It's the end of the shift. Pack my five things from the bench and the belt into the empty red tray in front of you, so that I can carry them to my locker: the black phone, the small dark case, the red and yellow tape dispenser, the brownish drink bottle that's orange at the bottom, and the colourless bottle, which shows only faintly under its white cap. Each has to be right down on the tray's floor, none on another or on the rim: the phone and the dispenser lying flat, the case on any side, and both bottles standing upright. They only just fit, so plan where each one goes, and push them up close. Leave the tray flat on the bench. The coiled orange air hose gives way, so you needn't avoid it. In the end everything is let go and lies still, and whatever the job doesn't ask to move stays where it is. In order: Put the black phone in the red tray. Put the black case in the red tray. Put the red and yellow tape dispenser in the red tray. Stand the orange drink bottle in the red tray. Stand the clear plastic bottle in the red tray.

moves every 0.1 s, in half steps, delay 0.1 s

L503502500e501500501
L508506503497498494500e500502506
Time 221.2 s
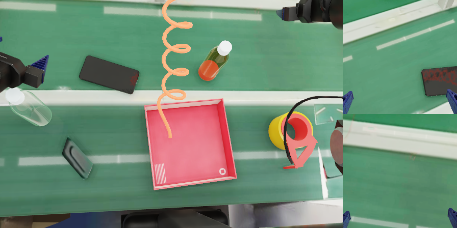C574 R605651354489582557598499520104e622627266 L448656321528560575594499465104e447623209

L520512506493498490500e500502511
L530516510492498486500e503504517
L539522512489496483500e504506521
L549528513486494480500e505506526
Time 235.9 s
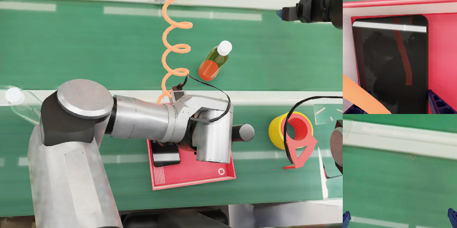C574 R605651354489582557598499520104e622627266 L531708281479597516597519512063e485615271

hold
L501478499
L504454499
L496436501501496499500
L484430498503492497500
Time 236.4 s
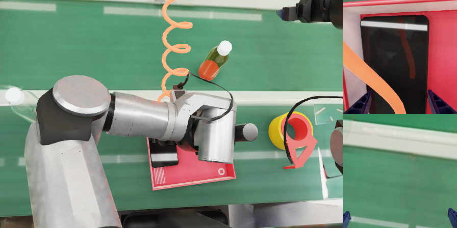C574 R605651354489582557598499520104e622627266 L530701280478597515597520513063e483612272

L460450494503486497500
L446470491503482497500e446460497
L451484490501484499500e458464500
L452492491504486499500
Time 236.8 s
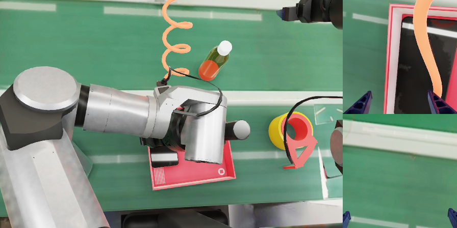C574 R605651354489582557598499520104e622627266 L520693279477596514595519525063e473606271

L442498487504482499500
L431502484503482500500
L462500490501490499500
L462502487501488499500
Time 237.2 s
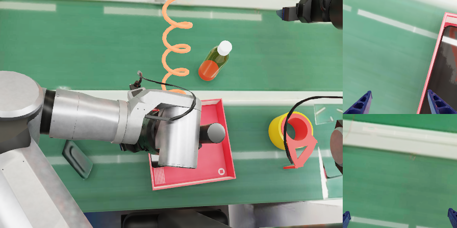C574 R605651354489582557598499520104e622627266 L508693277476596514592518535063e463602266

L448502484504482499500
L432504480503478500500
L462504484501488499500
L462504484501488499500
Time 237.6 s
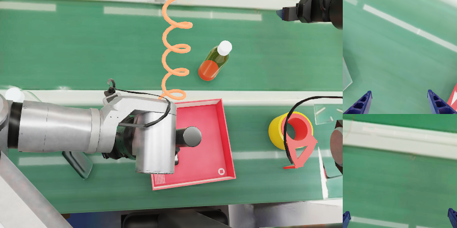C574 R605651354489582557598499520104e622627266 L497693274474596513587517547063e454599260

L448504478504484499500
L432506474504480501500
L463504480501488499500
L468504484501490499500
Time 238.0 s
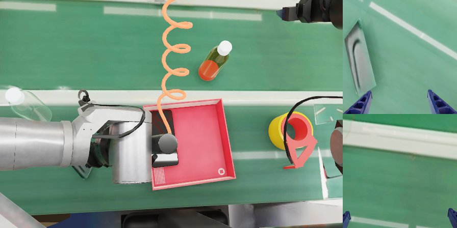C574 R605651354489582557598499520104e622627266 L487694270473595512581516557063e447596254

L462504484501488499500
L455506480501486501500
L466504486503488500500
L479502487501492499500
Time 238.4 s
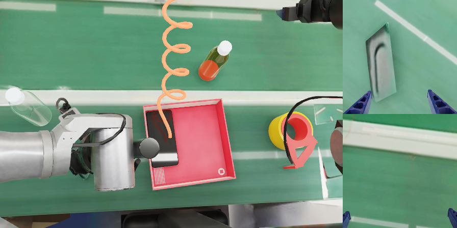C574 R605651354489582557598499520104e622627266 L479695267472595511576515564063e443593249

L483502491501494499500
L485502493500494500500
L486502494
L490502496501496499500
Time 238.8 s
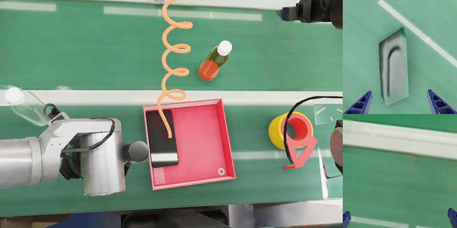C574 R605651354489582557598499520104e622627266 L475695265471595511573515567063e441591245

L489502494
L489502494500496500500
L490502496500496500500
L492502497
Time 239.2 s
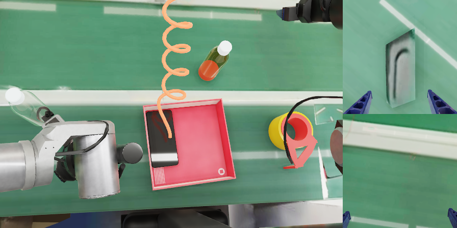C574 R605651354489582557598499520104e622627266 L473696264471595510572514568063e440590244

L496502499
hold
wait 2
L497514506
L493526507
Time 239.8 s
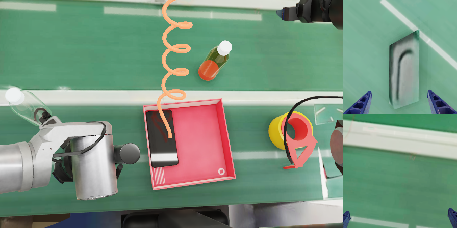C574 R605651354489582557598499520104e622627266 L472698265471595510571514569063e440591244

L491534506
L493534504
L497528503500502500500
L499522501
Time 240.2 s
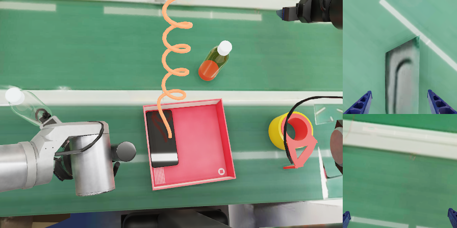C574 R605651354489582557598499520104e622627266 L470703265471595511571514569063e440594244

L499520501
L499516501
L499514501
L501512501
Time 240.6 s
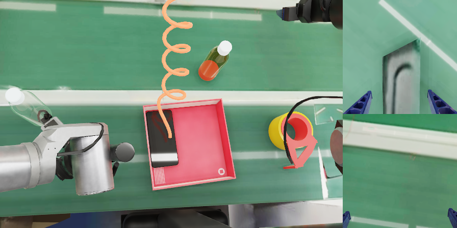C574 R605651354489582557598499520104e622627266 L470707266471595511572514568063e441596244

L500512500
L501512501
L500510500
L503504500
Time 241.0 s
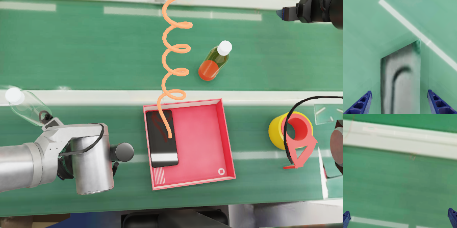C574 R605651354489582557598499520104e622627266 L470709266471595511572514568063e442597244

hold
hold
hold
L501500501500502500469
L500500500500502500469
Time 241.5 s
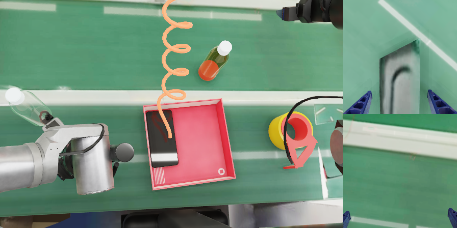C574 R605651354489582557598499520104e622627266 L470709266471595511572514568050e442597244

L500500500500500500482
hold
hold
hold
L500494500500500500488
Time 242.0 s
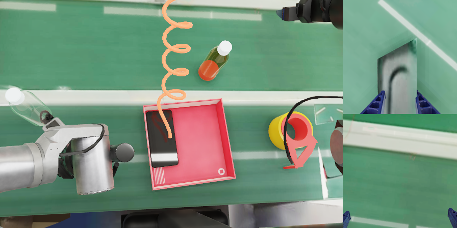C574 R605651354489582557598499520104e622627266 L470709266471595511572514568034e442597244

L500488500500500500488
L500476500500500500478
L500468500500500500482
L503452503501498499484
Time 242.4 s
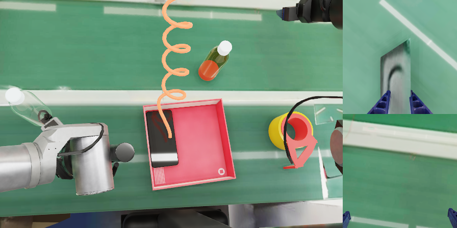C574 R605651354489582557598499520104e622627266 L470705265471595510572515568019e441594244

L501438504501494499488
L501430507503490500483
L503428506501486501483
L503436506501486499483
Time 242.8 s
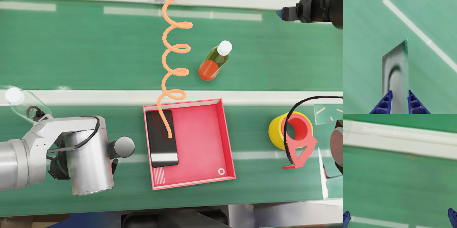C574 R605651354489582557598499520104e622627266 L470692265470595507566515573018e439587243

L501446507503486500490
L500470506501492501490
L503490506
hold
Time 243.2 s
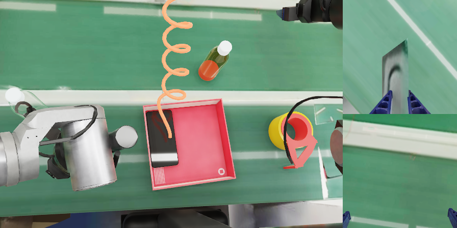C574 R605651354489582557598499520104e622627266 L470685265470595506562515577018e438582242

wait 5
L503502503e501500501
L516504504500494497490e506506509
L530510505500488494490e510514518
L545512509501482493490e517522528
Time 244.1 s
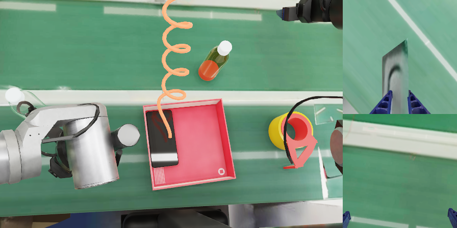C574 R605651354489582557598499520104e622627266 L475686266472596505557513581018e440585246

L558514510501478493490e524528538
L569514511500476494490e532532547
L578512508499474493490e541534553
L586512505499472493490e548532554
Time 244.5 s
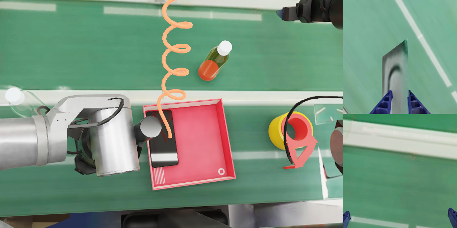C574 R605651354489582557598499520104e622627266 L488688268476597501544510589018e446590253

L591508501499470496490e556532557
L593506495497470497490e563530559
L593502492496470499490e569526556
L591498487496470501490e573524552
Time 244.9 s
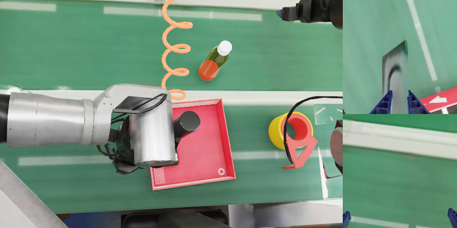C574 R605651354489582557598499520104e622627266 L507689267479598493522511597018e459596265

L588496484497472503490e577520547
L584492480497474503490e577514542
L574490475497476506490e576510535
L564490474497478508490e576508529
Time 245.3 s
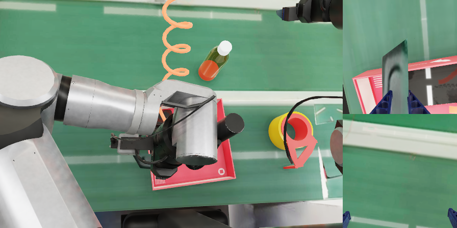C574 R605651354489582557598499520104e622627266 L525687262479597487502514599018e474599273

L555492474498482510490e571506523
L547492476500484508490e561504516
L536492479500488506490e547502510
L524494485500492506490e532500507
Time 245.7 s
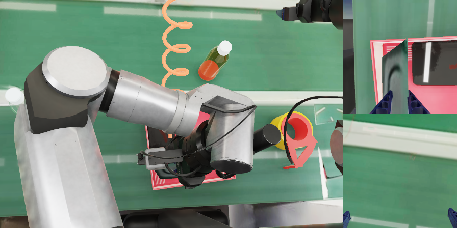C574 R605651354489582557598499520104e622627266 L535685257476596483489514598018e486600277

L513498490500494503490e521500504
L504500496e507500501
hold
hold
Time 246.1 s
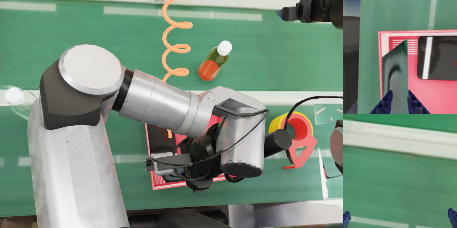C574 R605651354489582557598499520104e622627266 L537685256475595483486514598018e489601278

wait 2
L500520500
L500538500500498500490
L499552499
L499554499
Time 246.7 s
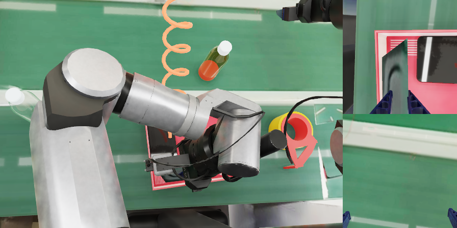C574 R605651354489582557598499520104e622627266 L537691256475595483485513598018e490603277

L499550499499498501490
L500530500
L500524500
L501526499
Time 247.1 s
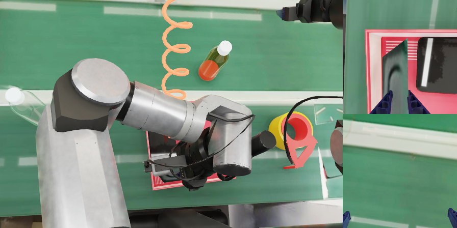C574 R605651354489582557598499520104e622627266 L537698256475595483485514598018e491607276

L500526497
L499520499
L500516500
L501514499
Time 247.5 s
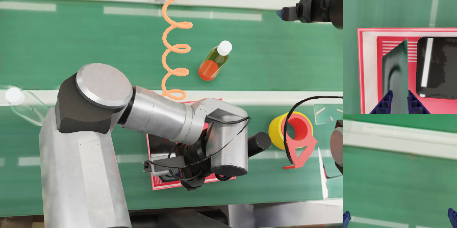C574 R605651354489582557598499520104e622627266 L537702256475595482484514598018e491609275

L501514499
L499516499
L500516500
L501510499
